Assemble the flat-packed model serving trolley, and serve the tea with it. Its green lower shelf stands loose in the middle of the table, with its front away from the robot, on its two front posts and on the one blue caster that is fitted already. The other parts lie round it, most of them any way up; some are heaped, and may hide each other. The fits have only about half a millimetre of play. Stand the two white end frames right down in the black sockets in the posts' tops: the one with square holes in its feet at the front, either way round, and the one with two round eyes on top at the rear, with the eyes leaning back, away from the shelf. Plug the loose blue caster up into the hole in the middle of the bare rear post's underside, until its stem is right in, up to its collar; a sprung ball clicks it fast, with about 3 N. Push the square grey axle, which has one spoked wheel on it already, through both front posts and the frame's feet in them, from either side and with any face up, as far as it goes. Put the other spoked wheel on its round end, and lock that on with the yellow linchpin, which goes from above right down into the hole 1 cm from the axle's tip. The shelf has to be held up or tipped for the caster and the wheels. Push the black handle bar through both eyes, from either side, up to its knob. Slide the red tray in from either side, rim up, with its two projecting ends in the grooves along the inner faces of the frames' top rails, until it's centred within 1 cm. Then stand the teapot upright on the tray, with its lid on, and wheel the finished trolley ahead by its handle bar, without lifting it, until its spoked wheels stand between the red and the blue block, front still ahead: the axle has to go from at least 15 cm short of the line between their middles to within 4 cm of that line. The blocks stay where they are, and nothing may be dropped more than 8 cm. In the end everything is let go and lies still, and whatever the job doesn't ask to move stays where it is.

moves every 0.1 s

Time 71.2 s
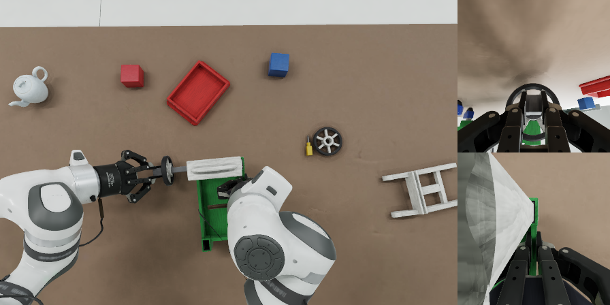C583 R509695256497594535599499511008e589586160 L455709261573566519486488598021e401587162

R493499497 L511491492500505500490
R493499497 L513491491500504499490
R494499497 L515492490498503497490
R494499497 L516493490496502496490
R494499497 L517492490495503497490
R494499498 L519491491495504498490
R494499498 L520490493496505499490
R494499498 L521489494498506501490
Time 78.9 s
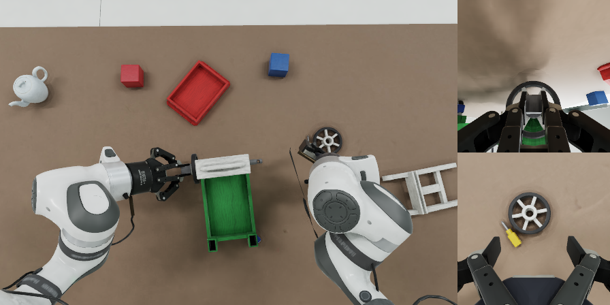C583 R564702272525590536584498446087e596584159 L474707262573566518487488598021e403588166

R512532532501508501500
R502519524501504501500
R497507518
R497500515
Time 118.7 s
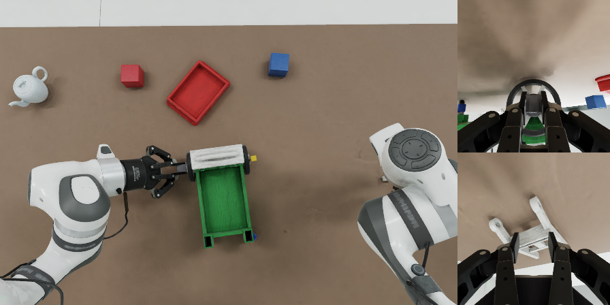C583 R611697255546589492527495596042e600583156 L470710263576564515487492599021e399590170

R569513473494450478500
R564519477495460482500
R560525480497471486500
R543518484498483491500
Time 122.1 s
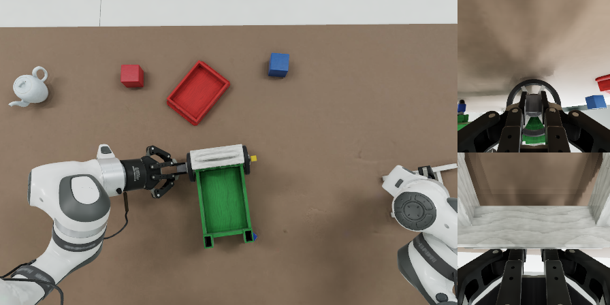C583 R639713250562578511482501598020e604583155 L470710263576563515487492599021e399590170

R499499500500500500480
R499499500500500500480
R499499500500500500480
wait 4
R499490500
R500481500
R500465500
R499451498
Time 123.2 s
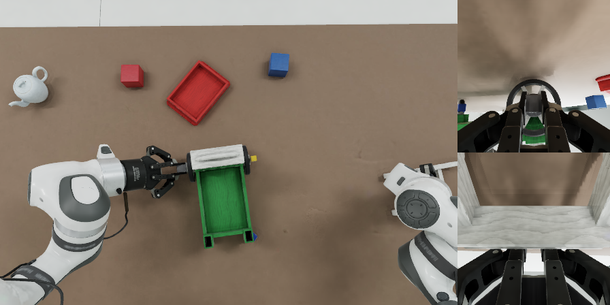C583 R639710252561578511482500598020e603583154 L470710263576563515487492599021e399590170

R500456495
R501466491
R500480488
R499491486
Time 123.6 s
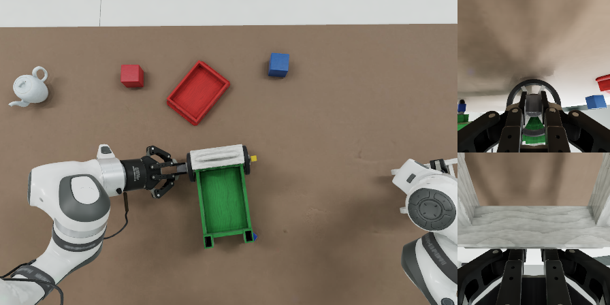C583 R639701254562577513482498598020e601582148 L470710263576563515487492599021e399590170

R499496486497501500490
R499496486497501500490
R499495488
R500494491
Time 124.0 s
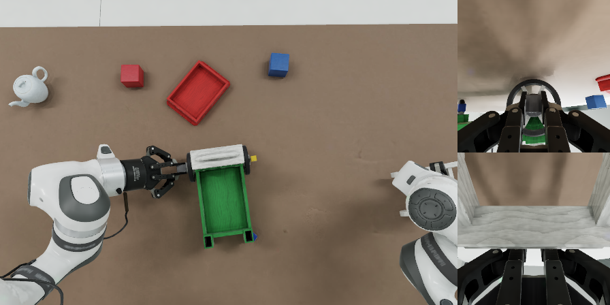C583 R639701251562578511483500598020e600582147 L470710263576563515487492599021e399590170

R500495494
R500497497
hold
hold
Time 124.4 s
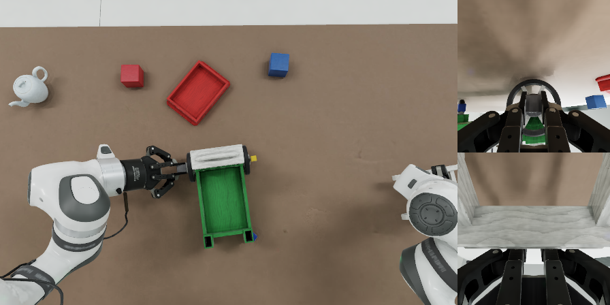C583 R639699250562578511482500598020e599581145 L470710263576563515487492599021e399590170

R500502502
R500502502
R500502502
R489486499492493505490
R485481499490490507490
R475462498485483511490
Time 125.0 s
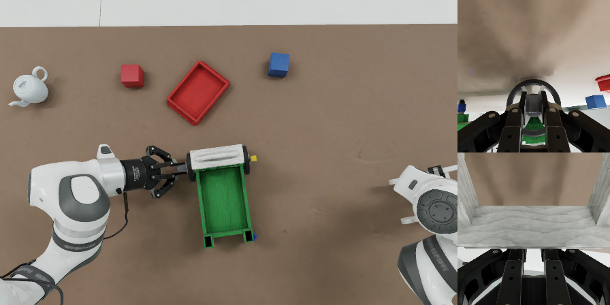C583 R636698248556582508476507597020e599581142 L470710263576563515487492599021e399590170

R480462500489486508490
R467453496486482510490
R455450493483479512490
R440451490481478514490
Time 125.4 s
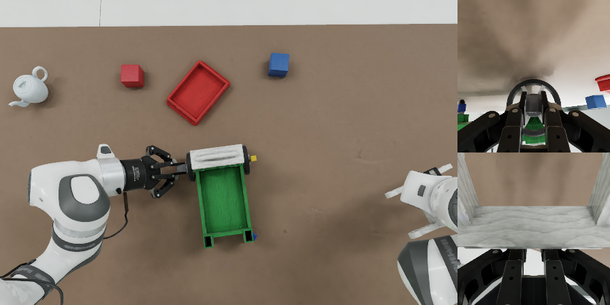C583 R624686246544590503456519588020e598581133 L470710263576563515487492599021e399590170

R432452490482479513490
R427460490484482511490
R426469490486484510490
R425476490487486509490
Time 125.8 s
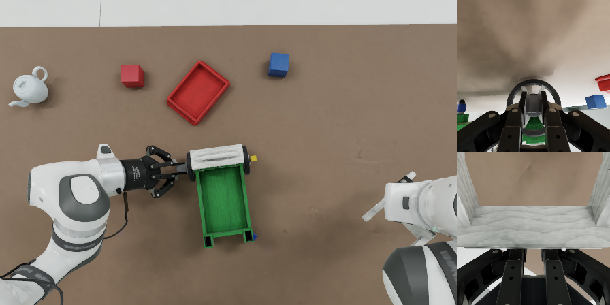C583 R601674240531595495437525574020e599582128 L470710263576563515487492599021e399590170

R424479490487487508490
R423481491487488507490
R421483493487488507490
R420486495486488507490
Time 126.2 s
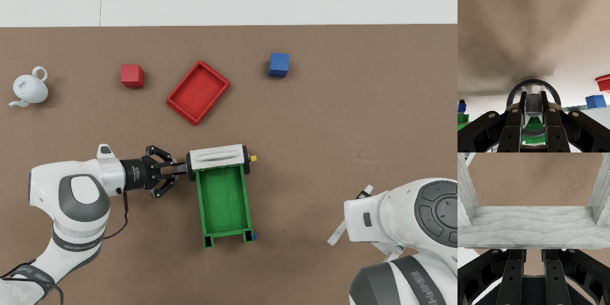C583 R577668233524596487425526560020e599582130 L470710263576563515487492599021e399590170

R419488497486488507490
R419491498486488507490
R418492498486488508490
R417494497485488508490
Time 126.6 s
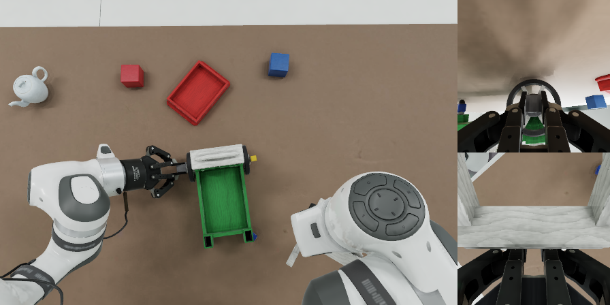C583 R552664227517596478415526545020e597581138 L470710263576563515487492599021e399590170

R417495497485488508490
R416495497485489507490
R415496498485489507490
R416499498482486510490
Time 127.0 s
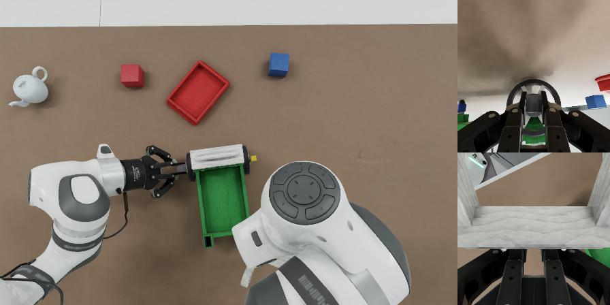C583 R527662221513594467407523529020e593583151 L470710263576563515487492599021e399590170

R416501498479483512490
R428509501474477516490
R439515504470473519490
R455529509472477517490
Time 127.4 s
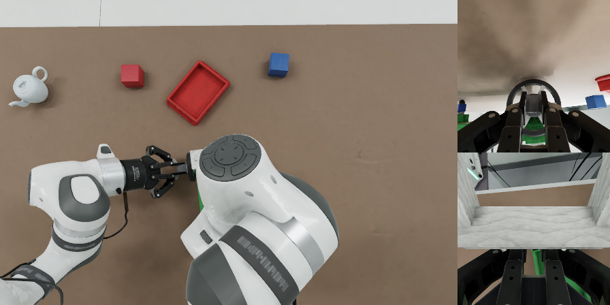C583 R507663216509586449401510499020e585589168 L470710263576563515487492599021e399590170

R466539512476482514490
R478532513484490508490
R486519511491496504490
R492505509496499501490
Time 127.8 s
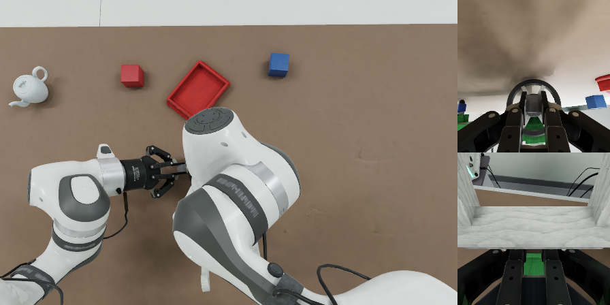C583 R501673217509577437401500485020e581598182 L470710263576563515487492599021e399590170

R496497508
R498495507
R499498508
R500501507
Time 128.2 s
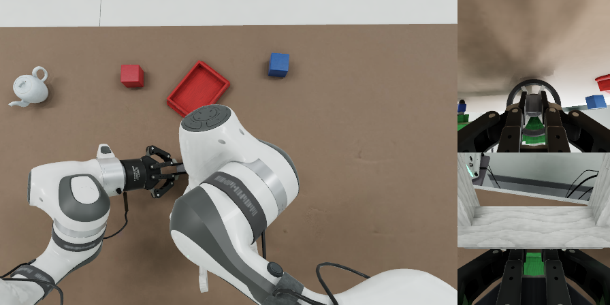C583 R500671218509577437401498484020e580599182 L470710263576563515487492599021e399590170

R500504506
R500505505499502498490
R501505504
R501503503
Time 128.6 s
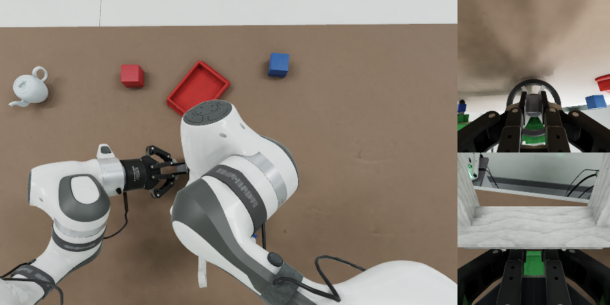C583 R500672219508576435401499486020e580600184 L470710263576563515487492599021e399590170

R501501502
hold
R501498500
R501499499
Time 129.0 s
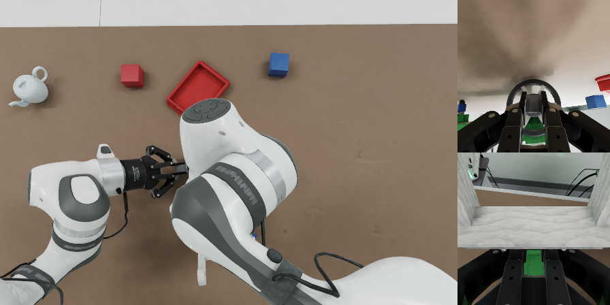C583 R500672219509576435401500486020e580601185 L470710263576563515487492599021e399590170

hold
R502500499
R502500499
R502500499
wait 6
R502503499
R502506499
R502509499
R501511499
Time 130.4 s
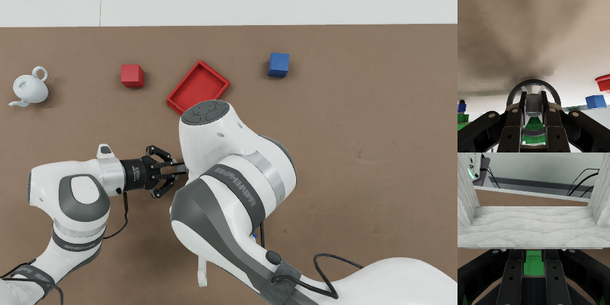C583 R500672219510576436401500486020e580601185 L470710263576563515487492599021e399590170

R500512500
R499513501
R498511502
R498509503
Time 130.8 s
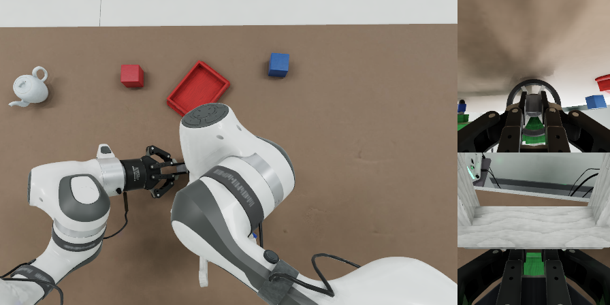C583 R501674218511575435401501485020e580601185 L470710263576563515487492599021e399590170

R498507503
R498506504
R498505503
R499503501
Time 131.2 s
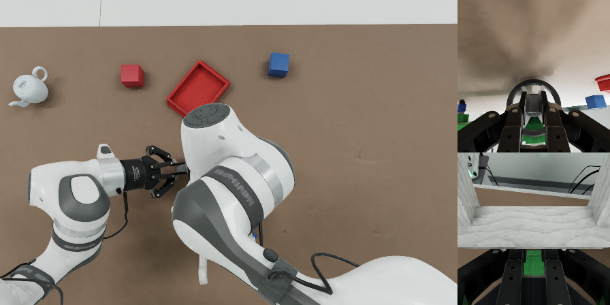C583 R500676219510576436401501486020e580601185 L470710263576563515487492599021e399590170

R500504500
R500506500
R500505499
R500506500
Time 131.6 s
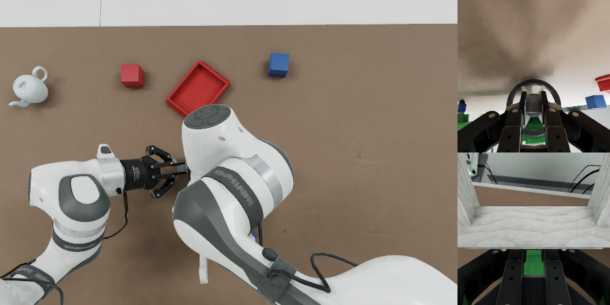C583 R500677219509576436401500486020e580601185 L470710263576563515487492599021e399590170

R500506500
R501506500
R501505500
R503504500499502500490
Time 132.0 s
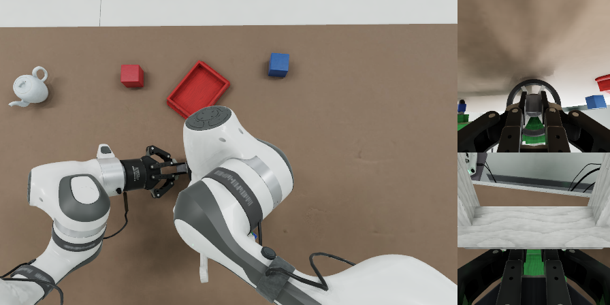C583 R500679219509576436401500486020e580600185 L470710263576563515487492599021e399590170

R506503500499503500490
R507501500499504500490
R506500497499504500490
R505500494499505500490
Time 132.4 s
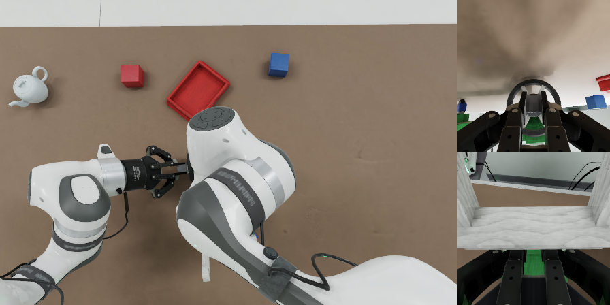C583 R501680219508577436401500487020e580600184 L471710263576563515487492599021e399590170

R504500491499505500490
R500500491498502500490
R497500492498499500490 L498501501
R493500492497497500490 L497501501
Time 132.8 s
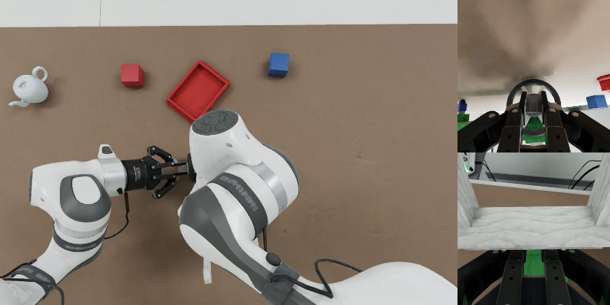C583 R502680218508577437401500487020e581599183 L471710263576563515487492599021e399590170

R492500493497496500490 L497501501
R490500495497495500490 L497501501
R489500498497494500490 L497501501
R487500500497493500490 L498500501
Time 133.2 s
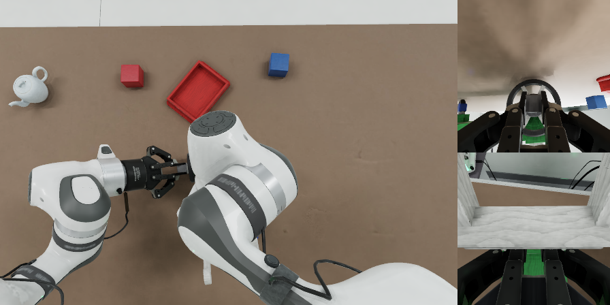C583 R501680218509578438401500486020e581599183 L470710263576564515487493599021e399590170

R487500501497494500490
R490501503496496500490
R492501505496499500490
R494501507496501500490 L503500499
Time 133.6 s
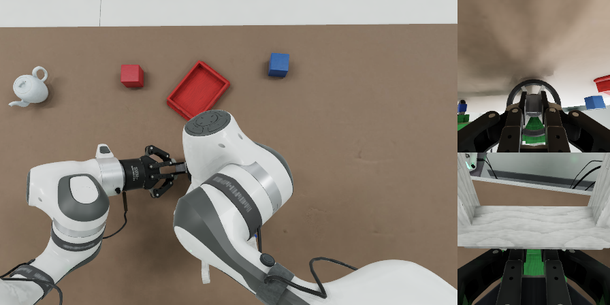C583 R501680219510578438401500484020e580600184 L470710263576564515487492599021e399590170

R495501508496502500490 L503500499
R497501508496504500490 L503500499
R500500508497505500490 L503500499
R503500508497507500490 L502500499
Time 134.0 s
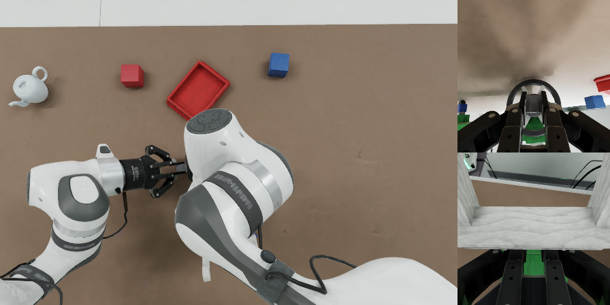C583 R501680219509578438401500485020e580600184 L470710263576564515487492599021e399590170

R503500507497507500490 L502500499
R503501503497505500490 L502500499
R503501499497502500490
R504502496498499499490
